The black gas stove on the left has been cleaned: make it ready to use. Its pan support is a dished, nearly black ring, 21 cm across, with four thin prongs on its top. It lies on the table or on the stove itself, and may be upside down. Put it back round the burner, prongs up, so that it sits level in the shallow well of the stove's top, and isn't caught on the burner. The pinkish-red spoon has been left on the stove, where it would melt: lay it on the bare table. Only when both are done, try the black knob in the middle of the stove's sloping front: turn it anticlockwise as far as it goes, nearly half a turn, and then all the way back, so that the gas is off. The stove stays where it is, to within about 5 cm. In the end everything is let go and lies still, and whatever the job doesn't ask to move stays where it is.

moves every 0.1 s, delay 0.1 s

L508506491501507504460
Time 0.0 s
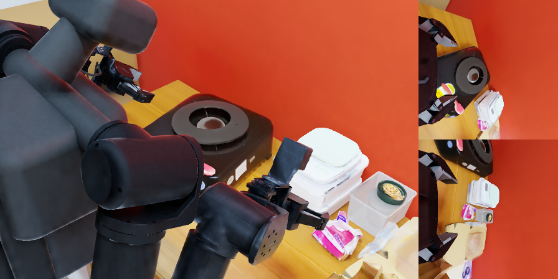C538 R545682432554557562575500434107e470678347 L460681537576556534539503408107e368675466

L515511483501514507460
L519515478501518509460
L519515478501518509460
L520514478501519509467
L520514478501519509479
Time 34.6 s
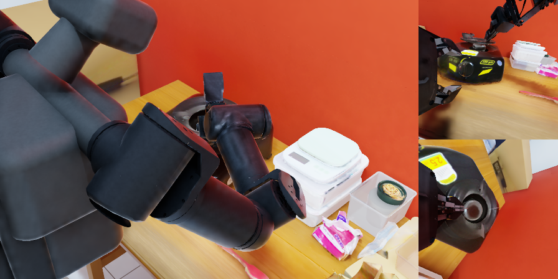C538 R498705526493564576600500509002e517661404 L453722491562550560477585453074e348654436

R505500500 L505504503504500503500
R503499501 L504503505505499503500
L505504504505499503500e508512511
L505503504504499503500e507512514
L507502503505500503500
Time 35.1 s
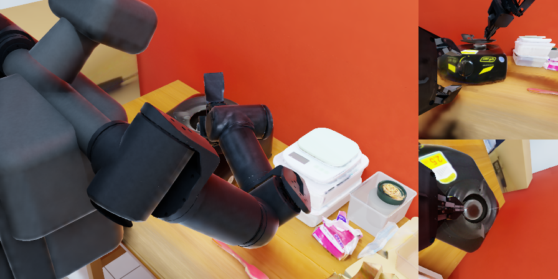C538 R499705526494564576600499509002e519660404 L454724493558549566472587460074e352659438

Re507493501 L506502504505500502500
Re507493501 L504504503503499502500e507509508
R502500500 L502502502e503506509
L503500500
hold
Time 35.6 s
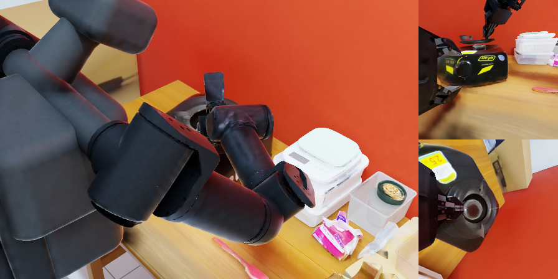C538 R499705526494564577600499509002e521658405 L456725494556547569470588464074e355663442

hold
hold
hold
hold
hold
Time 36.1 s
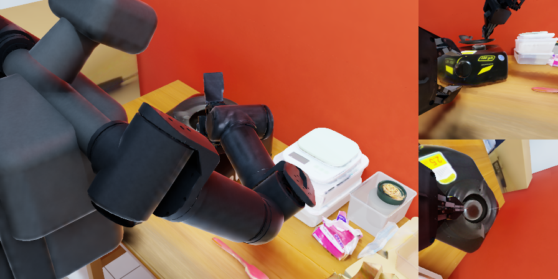C538 R499705526494564576600499509002e521658405 L456725494556547569470588464074e355663442

hold
R501503500
R502505500
R501506500499500501499
R501507500
R499507500
R498505501
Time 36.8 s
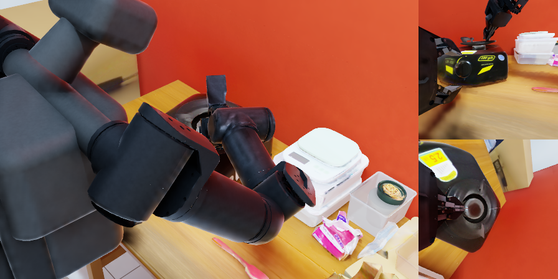C538 R500708526494565576600500508002e521658405 L456725494556547569470588464074e355663442

R497506500e503496502
R497507500e503496502
R500507500
R501506500
R500506500
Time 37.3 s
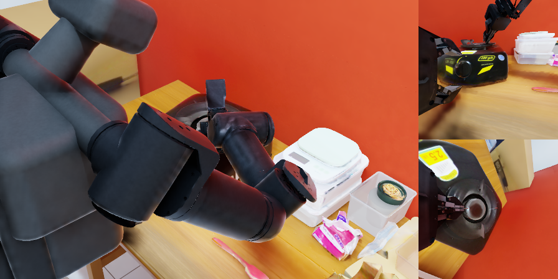C538 R500711526494565576600500508002e521657405 L456725494556547569470588464074e355663442

R498506500
R497507500
R496507500
R496506500
R497507500e501498502
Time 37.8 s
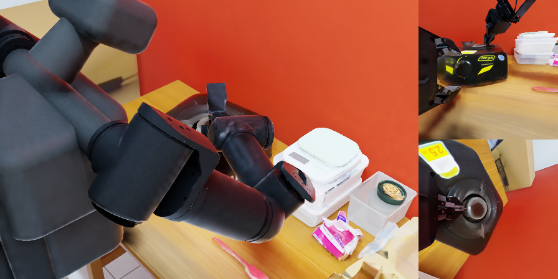C538 R500713526494565576600500508002e521657405 L456725494556547569470588464074e355663442

R497507500e501497502
R499506500
R499508499
R499509499
R500500500
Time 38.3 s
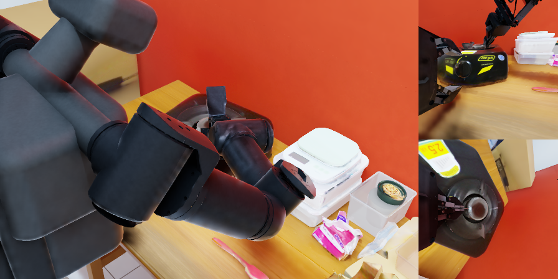C538 R500715526493564577600500508002e521657406 L456725494556547569470588464074e355663442

R500500500500500500499
hold
hold
R499502499
R499502499
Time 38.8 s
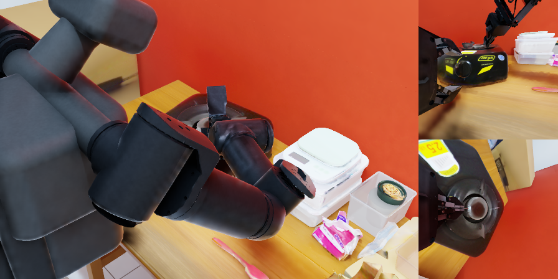C538 R500715527494564577600500508002e521657406 L456725494556547569470588464074e355663442

hold
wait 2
R500500500500500500533
R500500500500500500533
R500501499500500500526
R500501499500500500508
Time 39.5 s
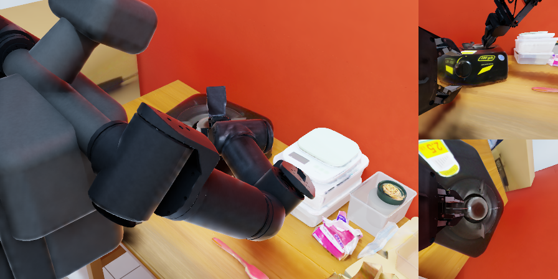C538 R500715527494564577600500508030e521657406 L456725494556547569470588464074e355663442

hold
hold
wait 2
R500485491
R501470481
R504461475
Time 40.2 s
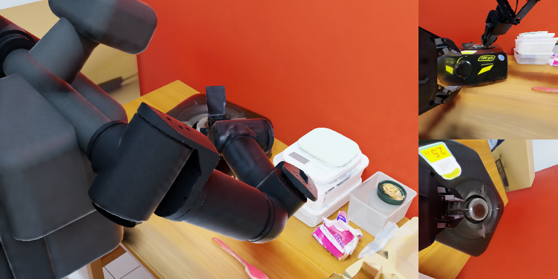C538 R499712524493564576600500508034e523657403 L456725494556547569470588464074e355663442

R506461472
R505462468
R505463466
R504478480
R503493493
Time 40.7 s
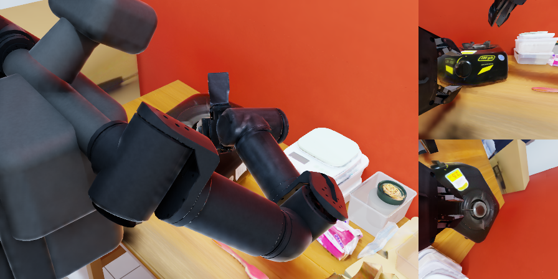C538 R501695509493564577600500508034e531654391 L456725494556547569470588464074e355663442

hold
hold
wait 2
L503503503
L506505506
L507504508
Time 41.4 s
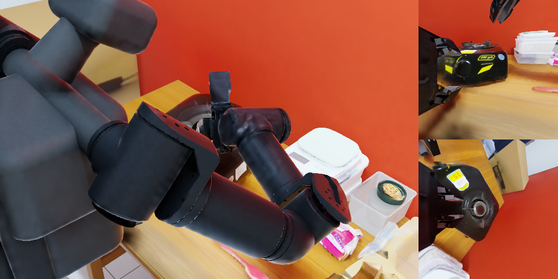C538 R501694508494564577600500508034e532654390 L457726495556547568469588464074e355664443

L505501506e503505512
L504501505e502505513
L505502503
L504502503
L504502504
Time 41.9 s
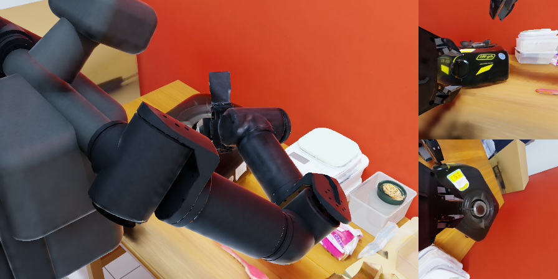C538 R501694508494564577600500508034e532654390 L459728497556547569470588464074e357667447

L504502504
L504503505e503504510
L502502503500500500460e502503509
L503499501501501500460
L501499500500501500460
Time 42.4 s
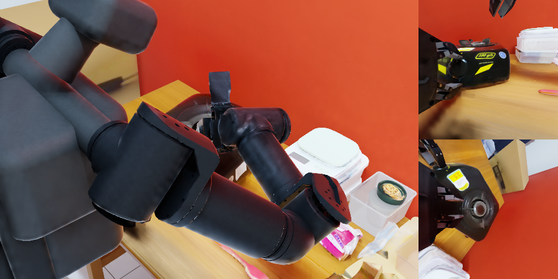C538 R501694508494564577600500508034e532654390 L460728499556546569470589465057e358668449

L499502499499500500460
L499502499499500500460
L500502498499500500460
L500502499
L499502499
L499502499
L500502498
L500502498
L499502499
L499502499
L500502498
L499502498497498498490
L499502498495496495490
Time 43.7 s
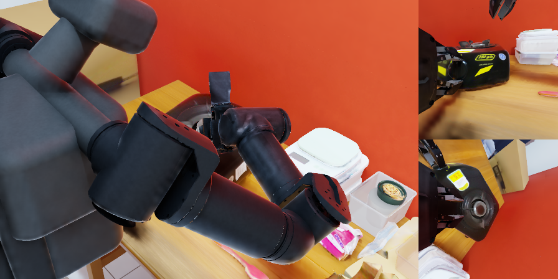C538 R501694508494564577600500508034e532654390 L460728499556546569471589465050e358668449

L499501498492494492490
L499501498490493490490
L499501498489492488490
L499501498488491487490e498497495
L499501498487489485490e497497496
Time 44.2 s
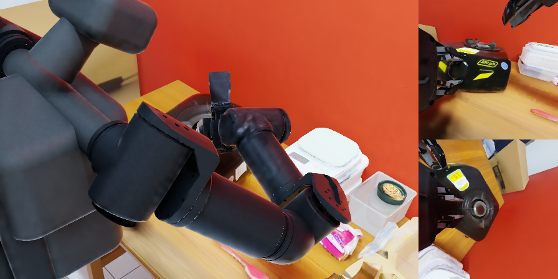C538 R501694508494564577600500508034e532654390 L460728499556546569492586449050e358667445

L499501498486489485490
L499501498484488483490
L499501498483487481490
L499501498482486479490e497495491
L499501498481485478490e497496496
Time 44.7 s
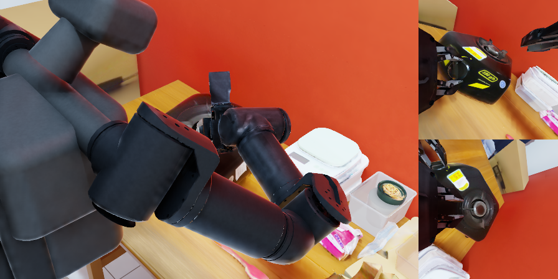C538 R501694508494564577600500508034e532654390 L460728499556546569530566431050e357665440

L499501498479484477490
L499501498478483475490
L499501498478482474490e502497489
L499502498478482475490e501498495
L499501499479483475490
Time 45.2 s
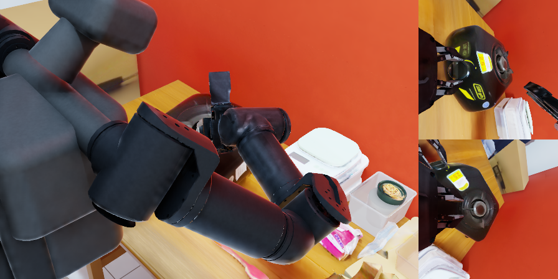C538 R501694508494564577600500508034e532654390 L460728499556547568571515431050e358663434

L499501499478482475490
L499501499478482475490e506500489
L499501499478482475490e504501495
L500501499479483475490
L500501499479482475490
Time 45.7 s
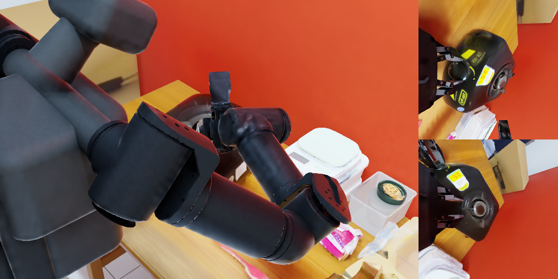C538 R501694508494564577600500508034e532654390 L460728499556548567582456463049e360662429

L500501499480483477490e506501493
L500501499481484478490e502502500
L500501499486489484490
L500501499491492489490
L500501499493494492490e497502508
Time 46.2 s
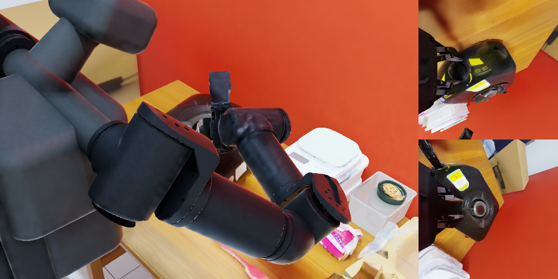C538 R501694508494564577600500508034e532654390 L460728498557547568563422502049e363663426

L500501499494495494490e494504514
L500501499495496494490
L500501499494496494490
L500501499494496494490e496503511
L500500500500500500490
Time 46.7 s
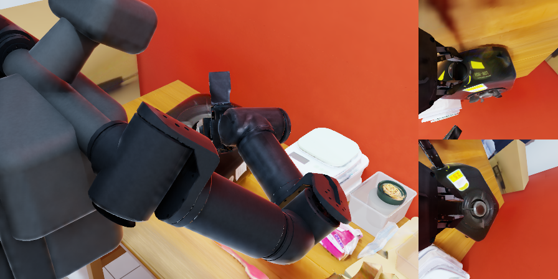C538 R501694508494564577600500508034e532654390 L460728498557547568552416515049e362663429

L500500500500500500490
hold
L499500500
L499499499
hold
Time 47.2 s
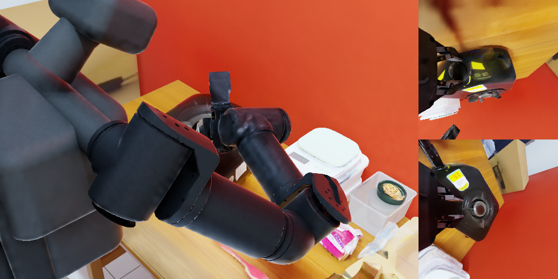C538 R501694508494564577600500508034e532654390 L460728498557547567551415517049e360664432

L499499499502501503490
L499499499504503505490
L499499499507506508490e492503522
L499499500509508511490e490504530
L501499499511509512490
L501499499512509513490
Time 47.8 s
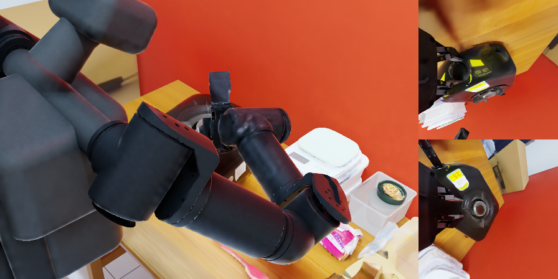C538 R501694508494564577600500508034e532654390 L459728498556548567563422503049e358665439

L501499500513510514490e494502523
L501499500513511515490e493501527
L501499499515513517490
L501499499516514518490
L501500499517515520490
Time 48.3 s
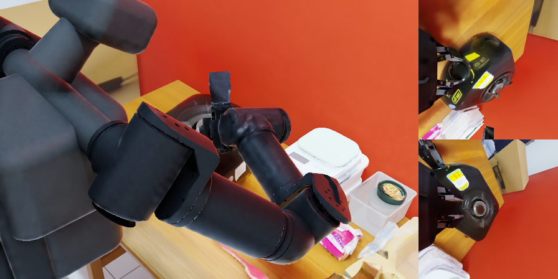C538 R501694508494564577600500508034e532654390 L459728498556547568580447472049e355665450

L501500499518516521490
L501499499520517523490
L501499499521518525490
L502500499522518526490e498497523
L502500499522518525490e500498521
